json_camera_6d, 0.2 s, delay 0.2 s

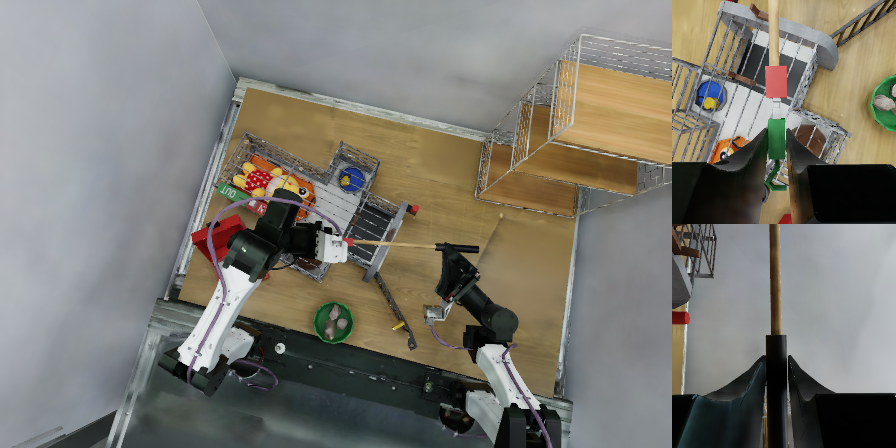R 262 62 886, -70 -72 1, -1 -1 -100, 18. L -23 39 874, 75 6 66, -7 100 -1, 14. Camera 1117, 0 -19 -98
{"right": {"position": [0.262, 0.062, 0.886], "rotation": [-0.716, 0.698, -0.002, -0.009, -0.012, -1.000], "gripper": 0.018}, "left": {"position": [-0.023, 0.039, 0.874], "rotation": [0.656, 0.042, -0.754, -0.075, 0.997, -0.010], "gripper": 0.014}}

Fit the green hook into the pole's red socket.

{"right": {"position": [0.262, 0.063, 0.886], "rotation": [-0.717, 0.697, -0.003, -0.008, -0.013, -1.000], "gripper": 0.000}, "left": {"position": [-0.016, 0.039, 0.875], "rotation": [0.666, 0.051, -0.744, -0.072, 0.997, 0.004], "gripper": 0.000}}
